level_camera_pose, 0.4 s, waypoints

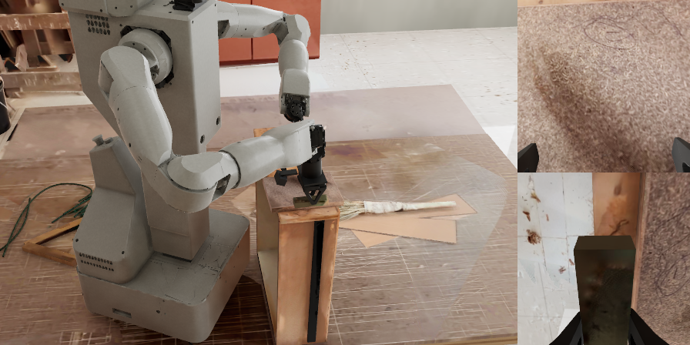R 155 995 1323, 7 100 1, -15 0 99, 29. L 131 1022 1469, 8 80 -60, -99 1 -12, 89. Camera 1663, 0 56 83, 100 0 0
R539749581507600501485500599029 L533755617508580440401501488089

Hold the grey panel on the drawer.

R539752581506600501485500599015 L532758619508581441401501488089
